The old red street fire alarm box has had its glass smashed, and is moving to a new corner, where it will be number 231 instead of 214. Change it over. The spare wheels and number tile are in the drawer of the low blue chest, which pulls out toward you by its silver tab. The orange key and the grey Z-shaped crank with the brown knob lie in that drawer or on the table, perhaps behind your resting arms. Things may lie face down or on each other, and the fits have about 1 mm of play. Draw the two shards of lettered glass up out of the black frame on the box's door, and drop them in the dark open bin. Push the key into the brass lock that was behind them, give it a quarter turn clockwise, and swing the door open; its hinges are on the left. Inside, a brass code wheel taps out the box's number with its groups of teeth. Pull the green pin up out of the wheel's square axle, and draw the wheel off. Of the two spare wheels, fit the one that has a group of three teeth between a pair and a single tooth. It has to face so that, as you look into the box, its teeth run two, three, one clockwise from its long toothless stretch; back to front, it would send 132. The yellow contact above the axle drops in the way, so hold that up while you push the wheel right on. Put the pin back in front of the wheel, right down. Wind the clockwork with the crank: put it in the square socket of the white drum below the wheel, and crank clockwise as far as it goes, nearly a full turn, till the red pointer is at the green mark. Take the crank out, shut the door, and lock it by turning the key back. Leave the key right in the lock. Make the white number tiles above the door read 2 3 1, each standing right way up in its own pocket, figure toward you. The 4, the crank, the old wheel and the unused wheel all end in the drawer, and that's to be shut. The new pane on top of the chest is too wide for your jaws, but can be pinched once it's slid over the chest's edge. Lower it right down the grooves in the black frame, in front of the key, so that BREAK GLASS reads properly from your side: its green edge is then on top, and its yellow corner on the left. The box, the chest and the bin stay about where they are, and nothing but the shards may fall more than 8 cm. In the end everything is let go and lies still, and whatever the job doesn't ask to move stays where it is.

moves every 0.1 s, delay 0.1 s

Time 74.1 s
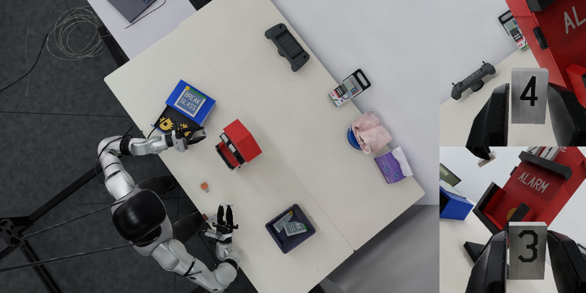C582 R504839246498469595579441483026e498818183 L485826311597511522514550415026e397829296

L484511519510504510490
L481516519512505514490
L476521521513505518490
L476519520513505517490
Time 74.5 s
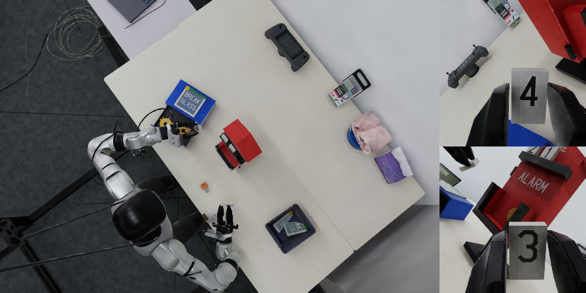C582 R504839246498469595579441483026e498818183 L478834316595527517498559419026e391823295

L476518519513505517490
L476517519513505518490
L476516519512505519490
L477516519512504520490
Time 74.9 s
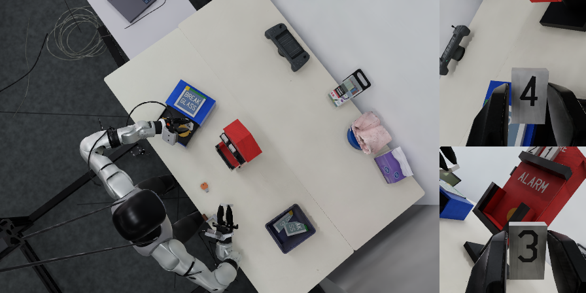C582 R504839246498469595579441483026e498818183 L469844321587547514477565428026e387816296

L478516519511503520490
L479516519511502521490
L479515520510501521490
L479517520509500522490
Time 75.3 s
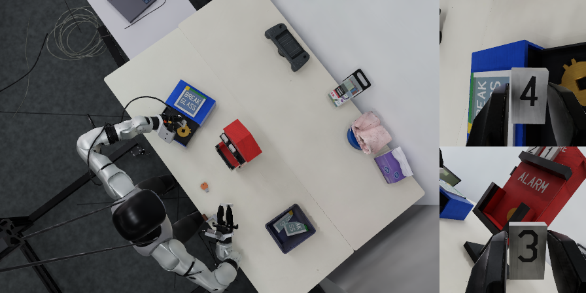C582 R504839246498469595579441483026e498818183 L462850325574566516457564437026e388811297

L485511515506499515490
L488509514505499513490
L489508515505499513490
L488508516505498514490
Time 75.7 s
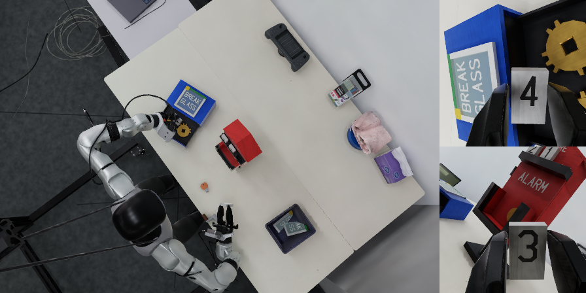C582 R504839246498469595579441483026e498818183 L458855328561577518445558440026e390807299

L489506512504498510490
L490505511504498509490
L492502512504498508490
L492502513504498508490
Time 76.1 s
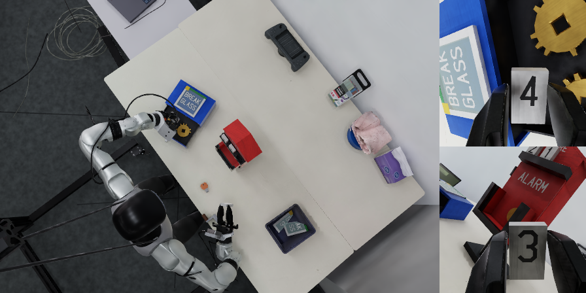C582 R504839246498469595579441483026e498818183 L455858330552583520439553441026e392806300

L491502513504498508490
L492502513504498508490
L492502513504498508490
L493500511503498506490
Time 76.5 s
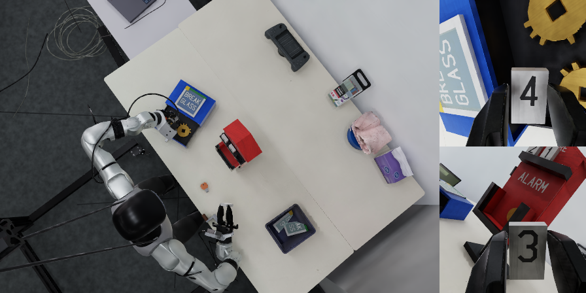C582 R504839246498469595579441483026e498818183 L454860331545587522435548442026e393807301

L494499509503498504490
L497496508503499502490
L498495509503499500490
L499494508
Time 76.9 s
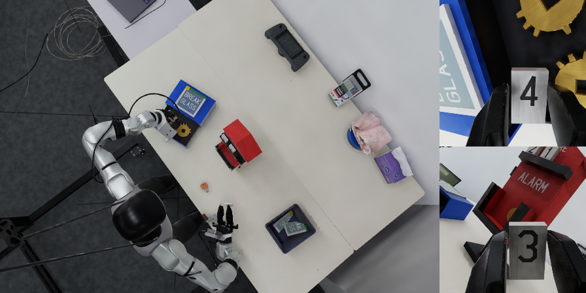C582 R504839246498469595579441483026e498818183 L452861332542588522433546442026e394807302

L499494508
L500493507
L500496504
L500498502
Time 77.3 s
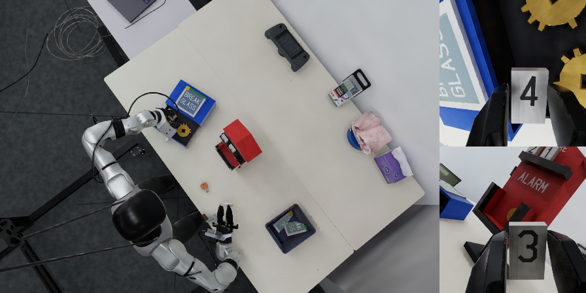C582 R504839246498469595579441483026e498818183 L452860333542588524434547442026e394807302

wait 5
L500503501
L501506501
L501507501
L500509500
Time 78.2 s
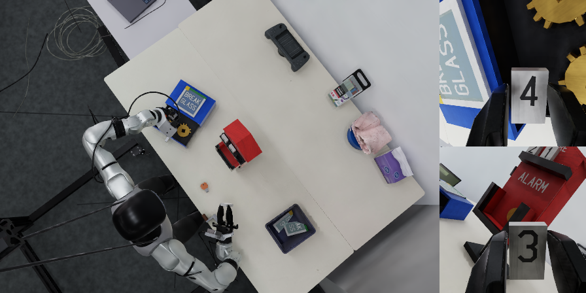C582 R504839246498469595579441483026e498818183 L452861334542587525434548442026e394808302

L501509500
L501508500
L501509499
L500510500
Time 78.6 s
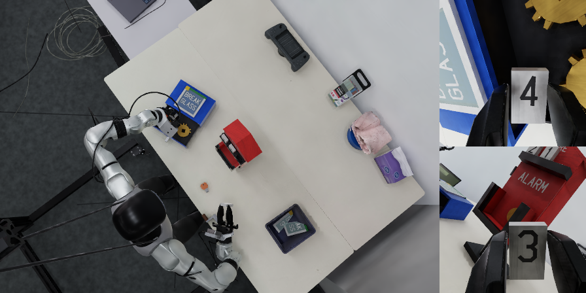C582 R504839246498469595579441483026e498818183 L453863335542587525434548442026e394810302

L501509499
L501508500
L502508500500500500490
L502508499
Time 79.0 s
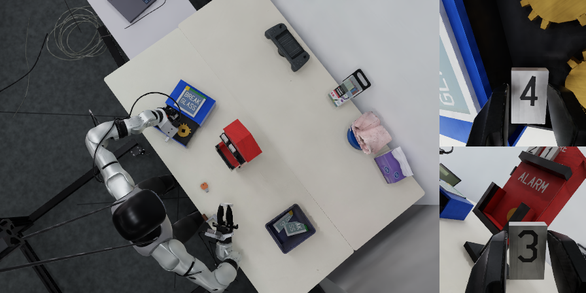C582 R504839246498469595579441483027e498818183 L453865335542587525435548442026e395812302

L501507499
L500505499
L500505499
L501505498
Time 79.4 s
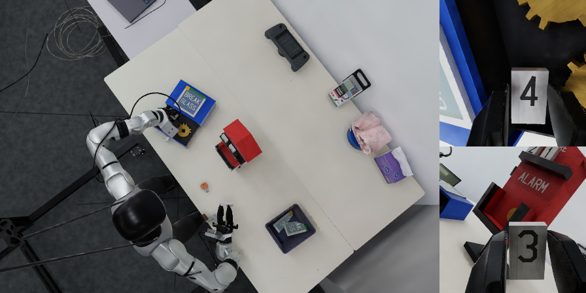C582 R504839246498469595579441483027e498818183 L453867336542587526435548442026e395813302

L501504498
L501503498
L502502498
L502501498
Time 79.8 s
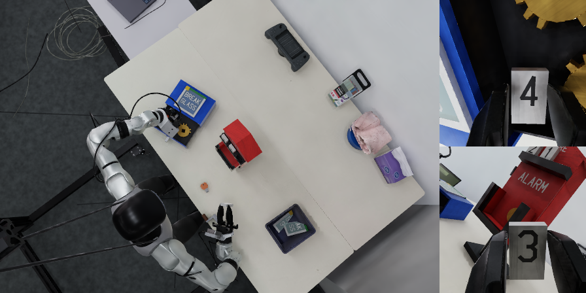C582 R504839246498469595579441483027e498818183 L453868336542587525435548441026e395813302

L501501498
L500501498
L500501498
hold
hold
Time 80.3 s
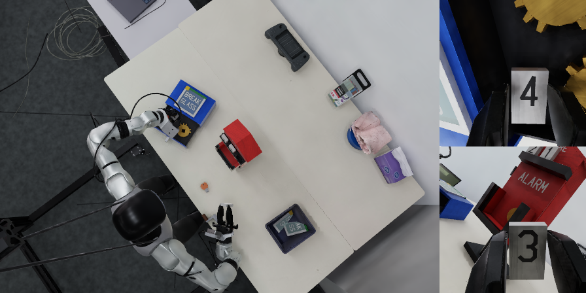C582 R504839246498469595579441483027e498818183 L453868335542587525434548442026e396814302

hold
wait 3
L500500500500500500514
L500500500500500500510
L500500500500500500505
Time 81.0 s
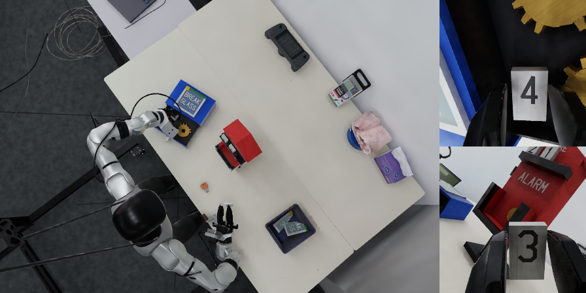C582 R504839246498469595579441483027e498818183 L453868335542587525435549442035e395814302

hold
hold
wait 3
L498496499
L496491498
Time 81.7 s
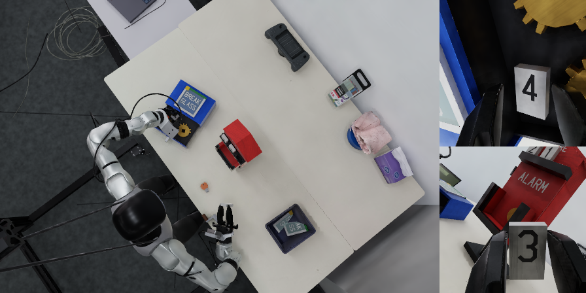C582 R504839246498469595579441483027e498818183 L453868335542587525434548442035e395813302

L495487497
L497485497
L499484497
L500483497501500497500
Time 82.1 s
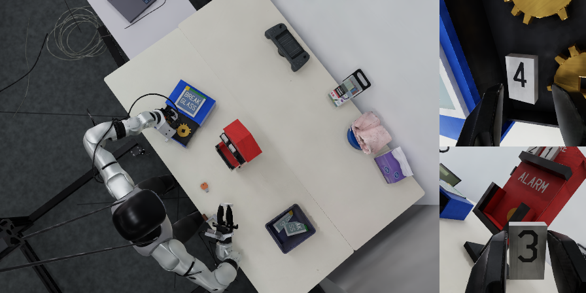C582 R504839246498469595579441483027e498818183 L449865333540588524433546442035e393809301

L509483493499498490500
L519482489496496483500
L525481486494494478500
L526480486494494477500
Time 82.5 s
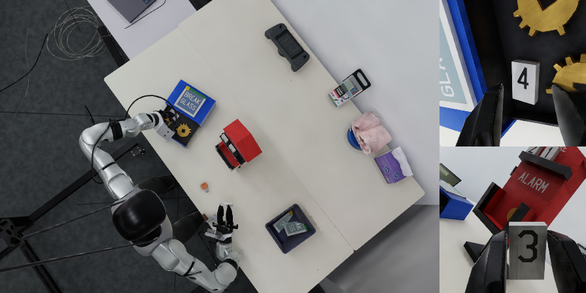C582 R504839246498469595579441483027e498818183 L453860329551583522442552437035e391806300

L526479486494494477500
L525478486494494478500
L524478486494494478500
L523479486494494479500
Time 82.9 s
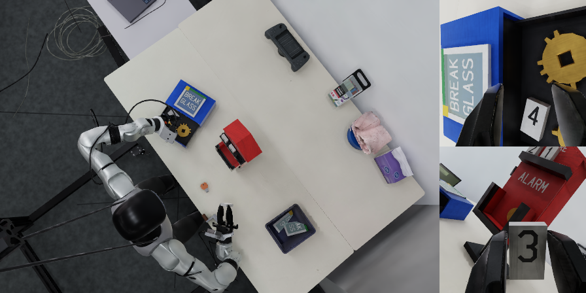C582 R504839246498469595579441483027e498818183 L460855325567571521459558430035e389810298

L522478485494494479500
L522478484494494479500
L522476484494493479500
L522476484494493479500
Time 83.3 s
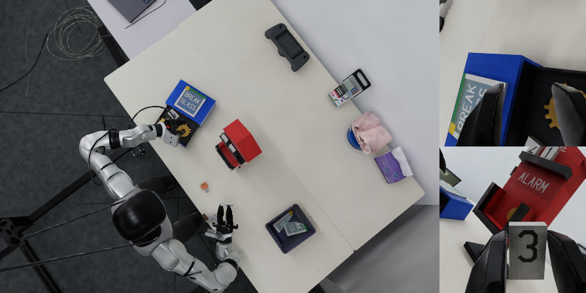C582 R504839246498469595579441483027e498818183 L469847319583552522483561422035e388818296

L521477482493494480500
L520478481493494481500
L521478480492494481500
L521478480492494481500
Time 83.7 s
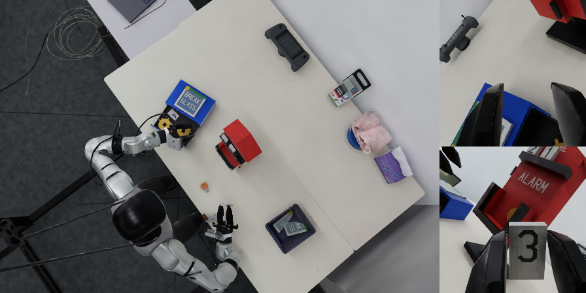C582 R504839246498469595579441483027e498818183 L477839313591531526505556417035e392826294

L520478479491494482500
L520479478491494483500
L520479477491494483500
L521479476491494483500
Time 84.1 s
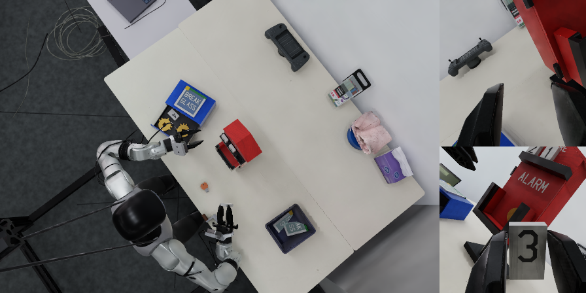C582 R504839246498469595579441483027e498818183 L485830307594512532524543413035e401835292

L521477476490493483500
L521477476491493484500
L520476476492492484500
L520475476492492484500
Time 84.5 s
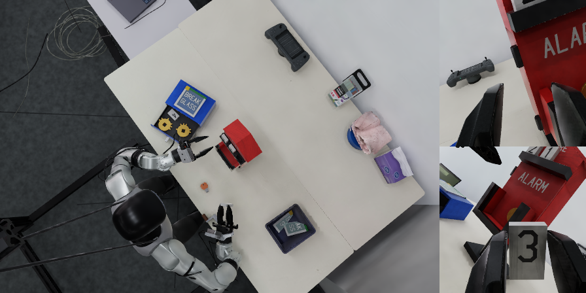C582 R504839246498469595579441483027e498818183 L493820299591495541540525412035e417843288

L521474476492492484500
L521473476493491484500
L519474477495492485500
L518474478495492485500
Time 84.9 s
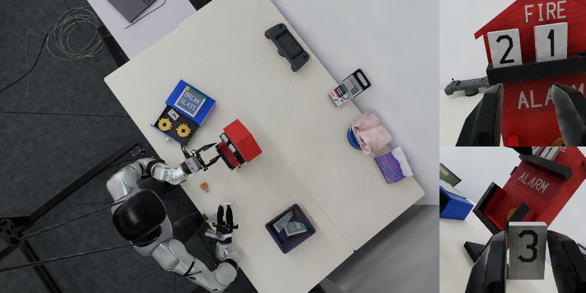C582 R504839246498469595579441483027e498818183 L501810292584482552554507416035e432845280

L511484485498496491500
L505492490500499495500
L500497494
L500496493
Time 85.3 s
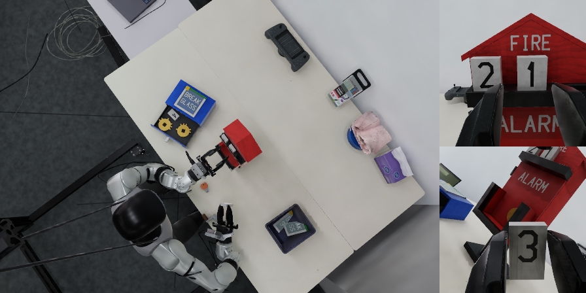C582 R504839246498469595579441483027e498818183 L504807290579477556558502419035e438844277

L500497493
L500497494
L500497495
L500497497
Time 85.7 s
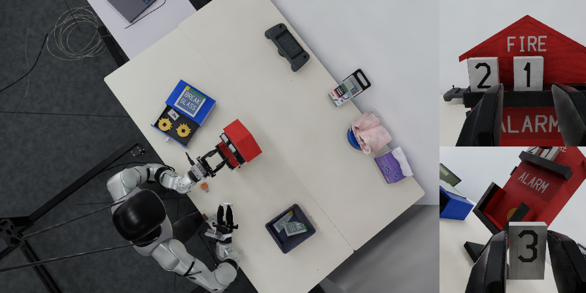C582 R504839246498469595579441483027e498818183 L504807289580476556558502418035e438845276

L500498498
L500498498
hold
hold
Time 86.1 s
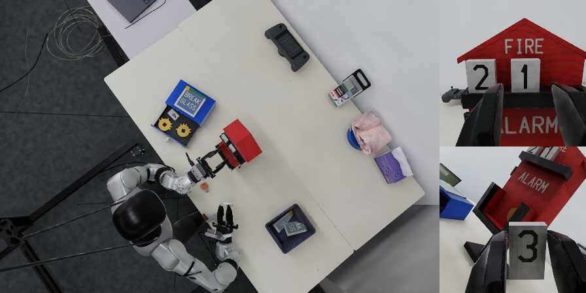C582 R504839246498469595579441483027e498818183 L504806288580475555557501418035e438844276

hold
hold
L505499504
L509497507
L508499507
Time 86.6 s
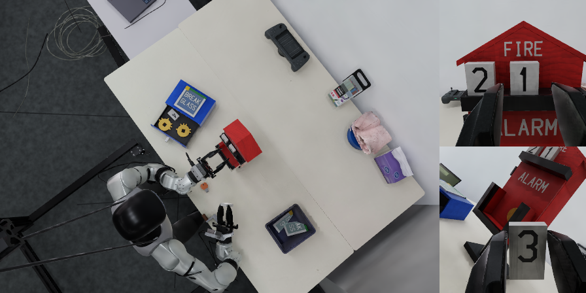C582 R504839246498469595579441483027e498818183 L505805289579475555558502418035e439844277

L508500507
L508499506
L508499507
L505500505
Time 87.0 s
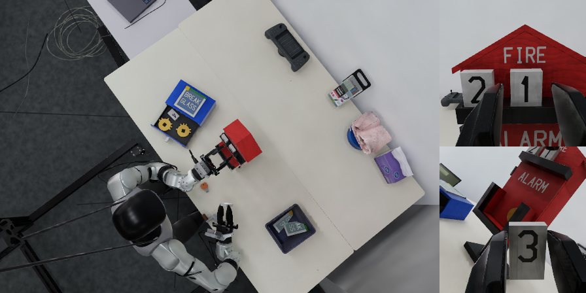C582 R504839246498469595579441483027e498818183 L508805291579475556558502418035e441843277

L505500505
L506499505
L507499506
L507499505
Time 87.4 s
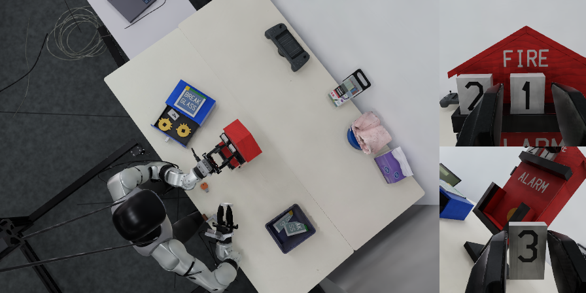C582 R504839246498469595579441483027e498818183 L510804292579475556558502418035e442842278

L504500504
L502500503
hold
hold
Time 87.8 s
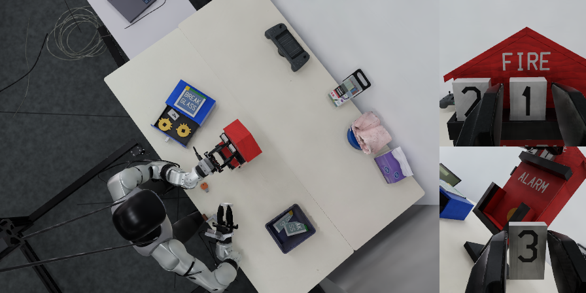C582 R504839246498469595579441483027e498818183 L510804293579475556558502418035e442842278

L501501501499500500478
L501500501499500500478
L500500501499500500487
L500500500500500500487
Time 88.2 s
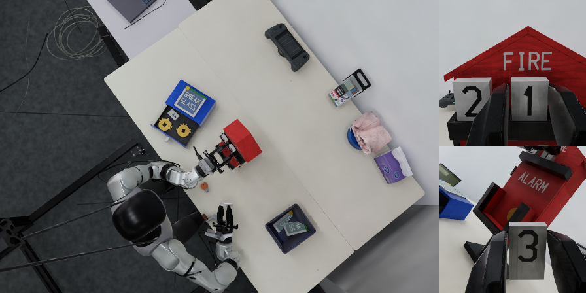C582 R504839246498469595579441483027e498818183 L511804293579476556558501418026e443841278

L500500500500500500487
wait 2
L500495500
L500491500
L500487501
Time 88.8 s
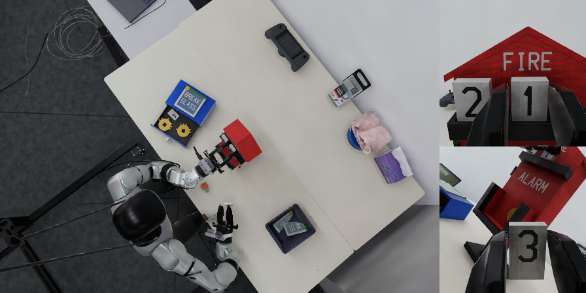C582 R504839246498469595579441483027e498818183 L511803293579476556558501418026e444841278

L500485501
L500490500
L499496500
hold
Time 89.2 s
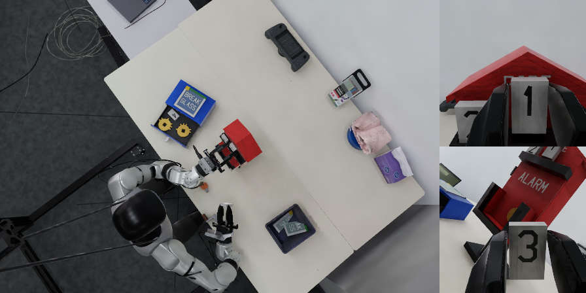C582 R504839246498469595579441483027e498818183 L511799293579476556558501418026e446839278

hold
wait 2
L503498492501500497490
L505496486502500495490
L506496483503499494490
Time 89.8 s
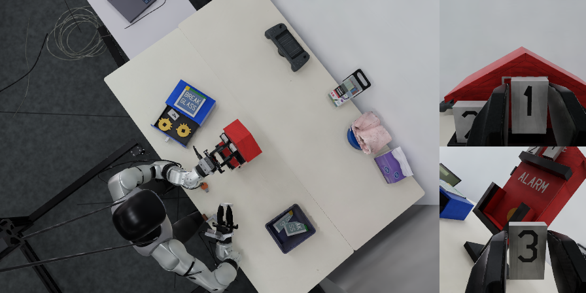C582 R504839246498469595579441483027e498818183 L512799291579474555557500418026e446839277

L504496488502499496490
L505498490502499496490
L505500492501500496490
L505501492501500496490
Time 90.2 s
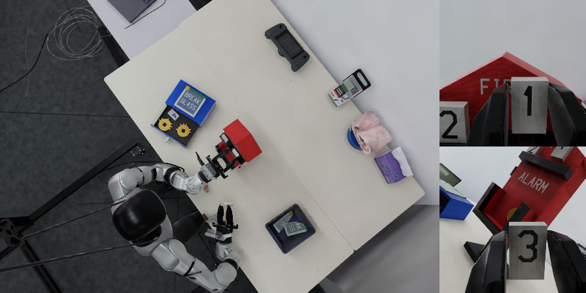C582 R504839246498469595579441483027e498818183 L514798287577469555558498418026e447839275

L505501492500500496490
L505502493500499496490
L505502493501499496490
L504501494501500497490
